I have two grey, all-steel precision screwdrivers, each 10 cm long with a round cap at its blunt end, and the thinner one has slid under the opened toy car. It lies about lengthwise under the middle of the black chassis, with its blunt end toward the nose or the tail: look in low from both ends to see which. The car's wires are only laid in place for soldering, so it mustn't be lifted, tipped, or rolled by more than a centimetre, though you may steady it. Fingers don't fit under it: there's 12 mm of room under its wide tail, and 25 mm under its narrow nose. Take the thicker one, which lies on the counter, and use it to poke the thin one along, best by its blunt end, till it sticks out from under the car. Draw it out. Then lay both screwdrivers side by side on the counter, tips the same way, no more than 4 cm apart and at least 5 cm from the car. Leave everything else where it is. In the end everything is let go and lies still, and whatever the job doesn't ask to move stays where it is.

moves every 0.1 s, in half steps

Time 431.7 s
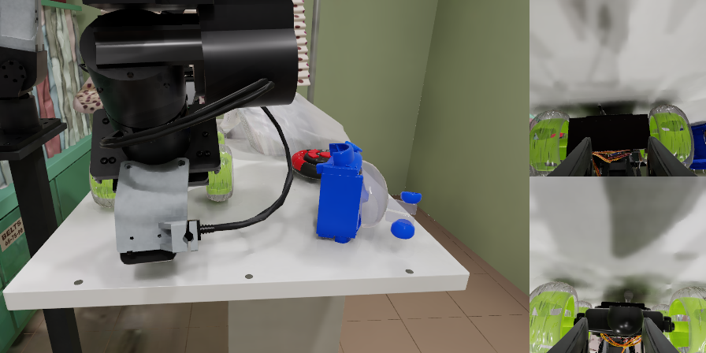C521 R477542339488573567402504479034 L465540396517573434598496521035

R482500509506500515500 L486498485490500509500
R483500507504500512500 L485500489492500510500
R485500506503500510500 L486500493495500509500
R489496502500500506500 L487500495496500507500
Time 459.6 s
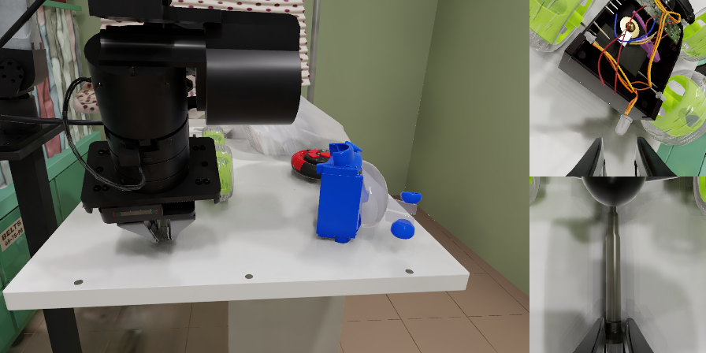C521 R477550329489588546597499525014 L459538390515571431440451437021

R496498499 L506474513492452535500
L508474513492452535500
L507474515492452535500
R496502499 L509472516492452535500
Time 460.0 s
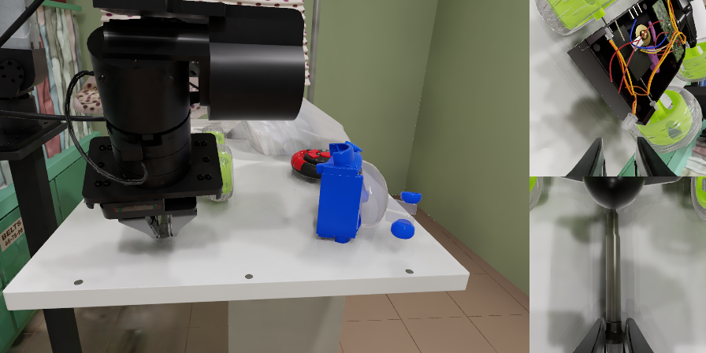C521 R477549329488588546597500526014 L459536390515571431465439429021

R496504499 L509472516492452535500
R496506501 L507472515492452535500
R496506501 L507474515493452533500
R497504501 L507474515491452533500
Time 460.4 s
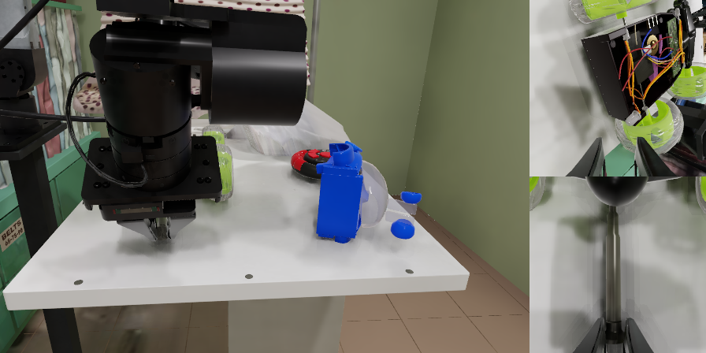C521 R477549329486588545597502526014 L458534390516571431493431428021

L507474515491452533500
L509474516491452533500
L510472514491452533500
L510470514491452533500
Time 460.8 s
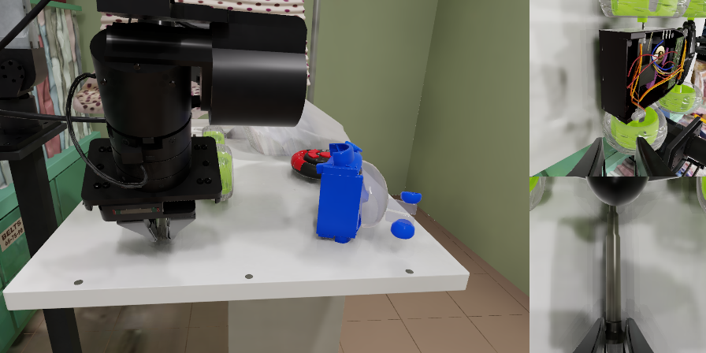C521 R477550329486588545597502526014 L458533391516571431521429432021

L510472514490452535500
L508472513490452535500
L508476513490452535500
L506478513491452533500
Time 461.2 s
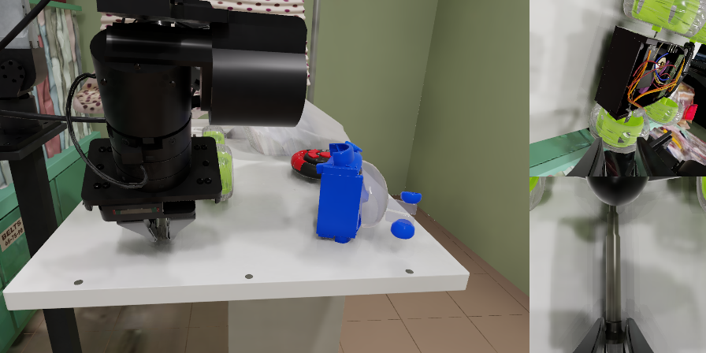C521 R477550329486588545597502526014 L458531391516571431548433443021

L508480513491452533500
L510482514491452533500
L508486513490452535500
L510488514490452535500
